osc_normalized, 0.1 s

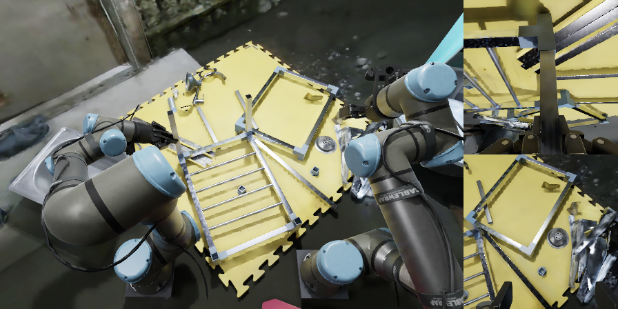R 369 -366 435, 48 0 -88, -1 -100 0, 87. L 466 248 186, 27 -71 -65, 94 35 1, 21. Camera -161 -1 1072, 53 2 -85, 1 -100 -1

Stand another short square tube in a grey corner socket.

[0.000, 0.000, 0.000, 0.000, 0.000, 0.000, -1.00, 0.000, 0.002, -0.015, 0.000, 0.000, 0.000, 0.99]
